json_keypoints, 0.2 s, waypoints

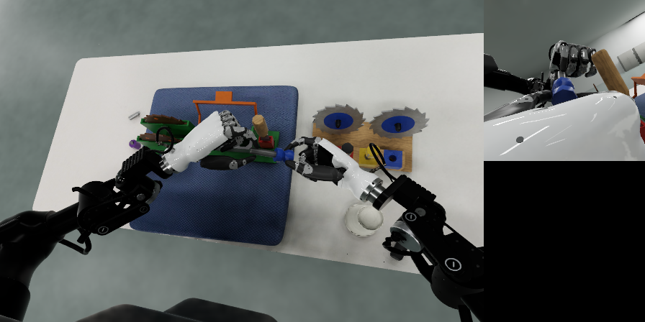R 374 -91 201, 2 92 39, 86 18 -47, 25, tips -36 123 221, -31 164 205, -40 120 159, -60 125 150, -80 130 142. L 370 -37 230, -16 -96 -21, 77 -26 59, 14, tips 36 130 221, 33 161 207, 41 123 159, 61 128 151, 82 135 145. Camera 228 -136 745, 22 23 -95, 14 -97 -20
{"right": {"points": [372.1, -201.4, 154.3, 354.8, -95.1, 211.8, 393.5, -86.9, 190.8], "thumb": [-36.5, 122.5, 221.0], "index": [-30.7, 163.9, 204.6], "middle": [-39.5, 119.9, 158.6], "ring": [-60.1, 124.9, 150.0], "little": [-80.2, 129.9, 142.0]}, "left": {"points": [390.0, 79.0, 255.8, 383.3, -41.0, 240.0, 357.2, -32.1, 220.0], "thumb": [36.3, 129.6, 220.6], "index": [32.5, 160.9, 207.0], "middle": [41.0, 122.8, 159.3], "ring": [61.4, 127.9, 151.2], "little": [81.8, 134.7, 144.8]}}

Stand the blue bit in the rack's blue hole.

{"right": {"points": [371.5, -199.4, 155.0, 364.1, -91.3, 207.5, 381.4, -87.4, 198.3], "index": [-30.7, 163.8, 204.6]}, "left": {"points": [388.7, 80.4, 255.3, 390.3, -42.2, 245.4, 349.2, -28.5, 214.0], "thumb": [36.2, 123.9, 222.6], "index": [31.8, 166.9, 207.6]}}
